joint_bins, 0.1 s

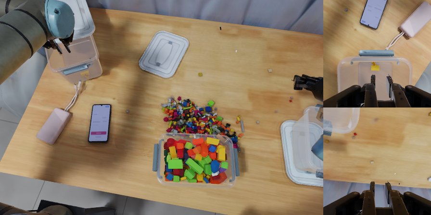R joints 62 -86 127 -171 -64 -29, 606 -391 205, 71 13 -69, -18 98 -1, 22. L joints 85 -79 93 -107 -89 -36, 580 439 219, 3 2 -100, -52 85 0, 23. Camera 151 3 804, 41 8 -91, 17 -98 0

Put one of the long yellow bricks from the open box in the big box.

125 128 129 128 129 127 65 128 128 128 128 128 128 68
